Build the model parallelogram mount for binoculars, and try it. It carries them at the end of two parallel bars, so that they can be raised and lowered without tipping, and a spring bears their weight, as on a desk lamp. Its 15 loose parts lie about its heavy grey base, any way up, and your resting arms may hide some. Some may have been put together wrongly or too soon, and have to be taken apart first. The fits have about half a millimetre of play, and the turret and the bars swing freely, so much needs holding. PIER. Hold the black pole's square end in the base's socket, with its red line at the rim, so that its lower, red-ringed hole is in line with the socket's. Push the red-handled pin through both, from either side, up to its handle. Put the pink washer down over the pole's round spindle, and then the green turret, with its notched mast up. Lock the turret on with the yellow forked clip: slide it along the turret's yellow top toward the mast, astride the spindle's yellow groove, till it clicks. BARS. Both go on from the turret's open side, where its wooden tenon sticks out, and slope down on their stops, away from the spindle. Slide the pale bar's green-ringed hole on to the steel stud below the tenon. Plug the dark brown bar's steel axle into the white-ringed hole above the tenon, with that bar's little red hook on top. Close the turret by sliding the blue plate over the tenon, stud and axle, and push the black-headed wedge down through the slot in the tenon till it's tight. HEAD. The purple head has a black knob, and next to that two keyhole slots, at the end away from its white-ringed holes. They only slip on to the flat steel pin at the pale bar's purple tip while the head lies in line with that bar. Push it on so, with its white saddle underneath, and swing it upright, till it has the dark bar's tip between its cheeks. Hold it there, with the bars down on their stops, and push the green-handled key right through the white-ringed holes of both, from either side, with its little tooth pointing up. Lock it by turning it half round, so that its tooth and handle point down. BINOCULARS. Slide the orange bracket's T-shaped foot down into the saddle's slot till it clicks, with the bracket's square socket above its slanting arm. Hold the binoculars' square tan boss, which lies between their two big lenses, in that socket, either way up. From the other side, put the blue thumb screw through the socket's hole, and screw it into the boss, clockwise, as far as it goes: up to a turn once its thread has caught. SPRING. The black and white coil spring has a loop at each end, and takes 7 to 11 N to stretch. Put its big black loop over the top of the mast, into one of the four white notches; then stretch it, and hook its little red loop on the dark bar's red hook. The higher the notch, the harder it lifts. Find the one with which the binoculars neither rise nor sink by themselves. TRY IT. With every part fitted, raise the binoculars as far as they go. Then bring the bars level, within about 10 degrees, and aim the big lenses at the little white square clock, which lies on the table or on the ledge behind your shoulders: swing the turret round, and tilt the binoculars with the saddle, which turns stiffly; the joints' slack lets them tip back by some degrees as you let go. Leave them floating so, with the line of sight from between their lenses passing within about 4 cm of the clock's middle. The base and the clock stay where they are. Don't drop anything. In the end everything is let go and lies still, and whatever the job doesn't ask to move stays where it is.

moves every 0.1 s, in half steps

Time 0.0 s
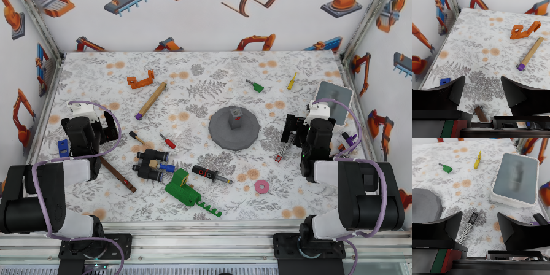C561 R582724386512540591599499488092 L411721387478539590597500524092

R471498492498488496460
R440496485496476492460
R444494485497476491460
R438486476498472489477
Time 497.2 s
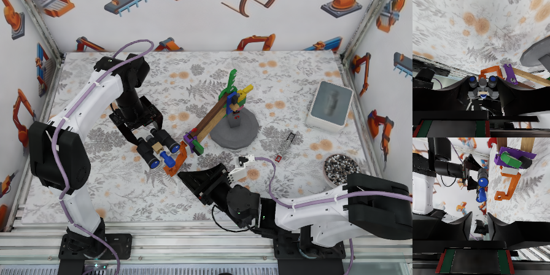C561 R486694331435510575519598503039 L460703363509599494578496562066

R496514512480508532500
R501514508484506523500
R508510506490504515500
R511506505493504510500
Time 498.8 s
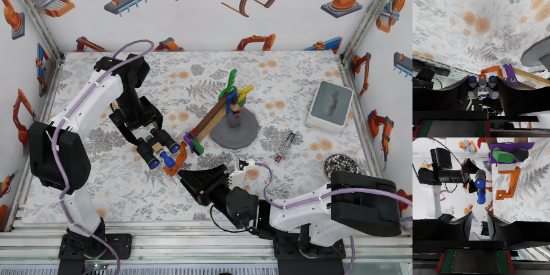C561 R486696332436509576507600495039 L459703363509599494578496562066

hold
hold
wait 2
R484502516496500509500
R471506531491502516500
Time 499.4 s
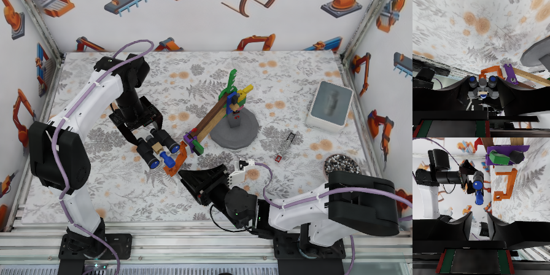C561 R486699334438512577510599493039 L459703363509599494578496562066

R468498529492500519500
R458466522494498530500
R453442518498496538500
R453444521498496538500
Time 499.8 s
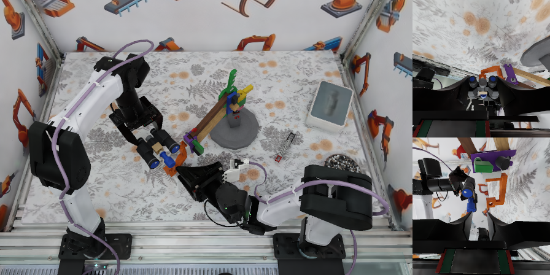C561 R483704339440514579507599488039 L459703363509599494578496562066

R457452519497496532500
R467450509499494529500
R468448507502494526500
R470450511504496522500
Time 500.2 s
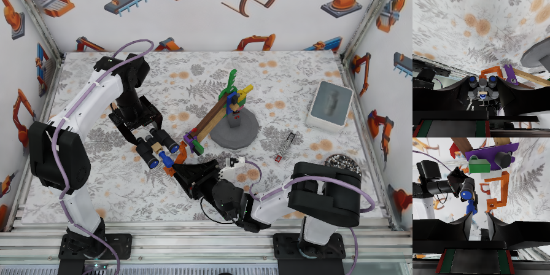C561 R480704340438513578502599485039 L459703363508600495578497562066

R471450514505498521500
R470448518505498521500 L505500496
R469446520505498521500 L509498494
R469446520505498521500 L510498492496500495490
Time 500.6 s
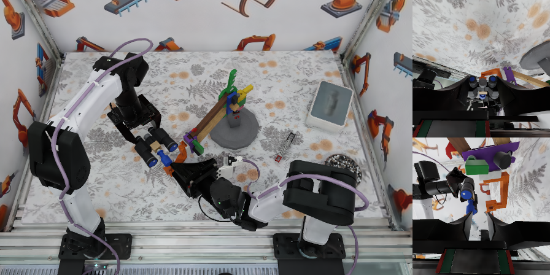C561 R479705342438514577503599484039 L457703365506600497578497563066

R471444517505498521500 L512498489493500495490
R474444513505498521500 L513498485492502494490
R475442512505498521500 L514498483492502494490
R475442512506498519500 L514498480492502494490
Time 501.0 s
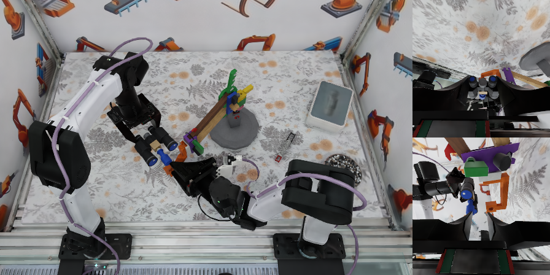C561 R479705342438514577502599484039 L457703365506600497578497563066

R475444512506498519500 L513498482492502494490
R475444512506498519500 L513498482492502494490
R476444510506498519500 L513498482492502494490
R478444511506500519500 L513498482492500494490
R478444511506500519500 L513498482492500494490
R478444511506500519500 L514498483492500494490
R478444511506500519500 L513498482492500494490
R478446511506498519500 L513498482492500494490
R478446511506498519500 L513498482492500494490
R478446511506500519500 L513498482492500494490
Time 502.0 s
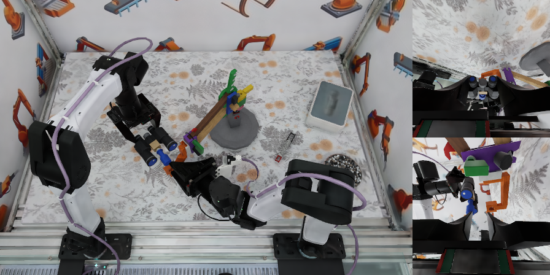C561 R478705342438514577502599484039 L457703365506600498578497562066

R478444511506500519500 L513498482492500494490
R478444511506500519500 L514498483492500494490
R500500500500500500500 L515498481492500494490
L515498481492500494490
L515498481492500494490
L515498481492500494490
R505498496 L515498481492500494490
R510498492498502499500 L515498481492500494490
R514496488 L515498481492500494490
R516494484 L513498482492500494490
